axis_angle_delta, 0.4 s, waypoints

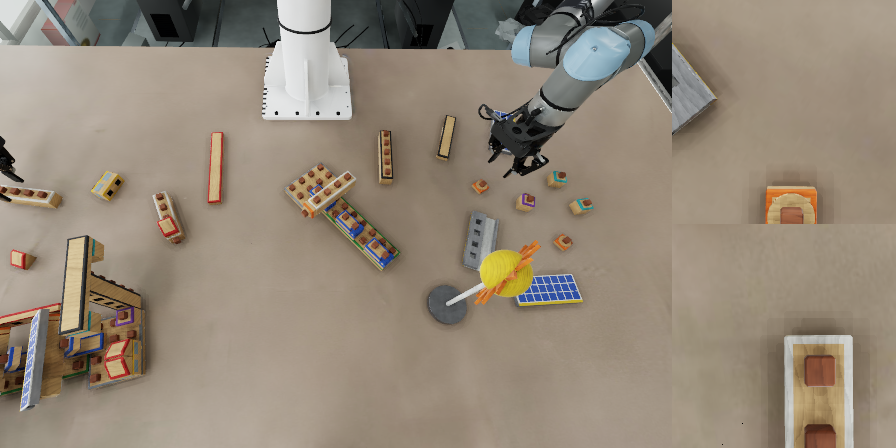R 370 -689 48, 0 0 -100, 98 -18 0, 50. L 367 473 87, 0 0 -100, -88 -47 0, 50. Camera 800 5 697, -43 7 -90, 6 100 5

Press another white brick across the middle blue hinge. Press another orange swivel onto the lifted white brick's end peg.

right position: 0.1 0.2 -2.3; rotation: 0.18 -0.50 0.85 0.2; gripper: 4.9
left position: 0.8 -1.4 -7.3; rotation: 0.00 -0.01 -1.00 0.9; gripper: 4.9
